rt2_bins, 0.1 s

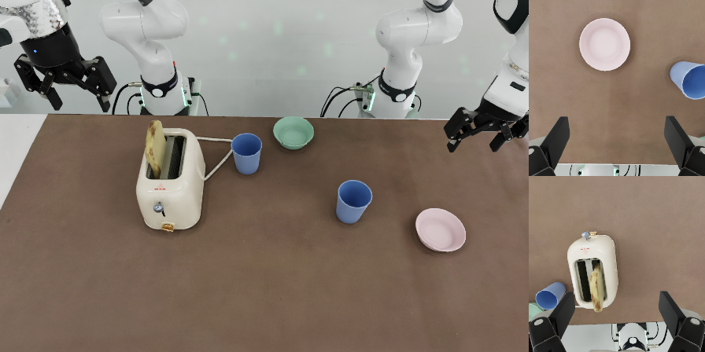R 531 -378 386, 4 3 -100, -8 -100 -3, 88. L 532 370 288, 1 -4 -100, 6 -100 4, 88. Camera 1039 -49 884, -59 0 -81, -1 100 1

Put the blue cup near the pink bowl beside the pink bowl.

0 128 128 128 128 128 128 0 128 121 122 127 128 128 0
